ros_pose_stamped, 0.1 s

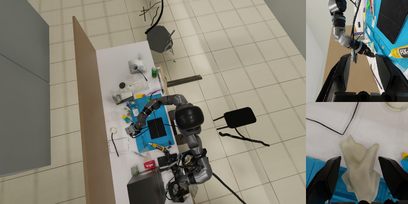R 382 -45 33, 56 14 -82, 26 -97 2, 58. L 170 151 148, 25 -95 -20, -1 21 -98, 39. Camera 243 95 1121, -7 -30 -95, -97 24 0
right_pose: {position: {x: 0.3821, y: -0.0452, z: 0.0327}, orientation: {x: -0.944, y: -0.126, z: -0.302, w: 0.031}}
right_gripper: {position: 0.0584}
left_pose: {position: {x: 0.1700, y: 0.1511, z: 0.1478}, orientation: {x: -0.084, y: 0.771, z: -0.624, w: 0.095}}
left_gripper: {position: 0.0386}

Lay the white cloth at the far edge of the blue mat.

right_pose: {position: {x: 0.3944, y: -0.0432, z: 0.0220}, orientation: {x: -0.940, y: -0.124, z: -0.315, w: 0.038}}
right_gripper: {position: 0.0516}
left_pose: {position: {x: 0.1700, y: 0.1512, z: 0.1479}, orientation: {x: -0.084, y: 0.770, z: -0.625, w: 0.096}}
left_gripper: {position: 0.0395}
